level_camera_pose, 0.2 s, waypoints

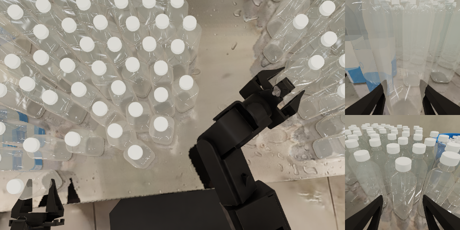R 245 702 186, 76 25 60, 62 0 -79, 59. L -300 802 -27, -1 9 100, 100 0 1, 48. Camera 872, 0 99 16, 100 0 0
R561675296576525560562500421059 L425701243499509600600500501048

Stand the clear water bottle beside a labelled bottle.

R561676296576525559562500421059 L425701243500509600600500500037
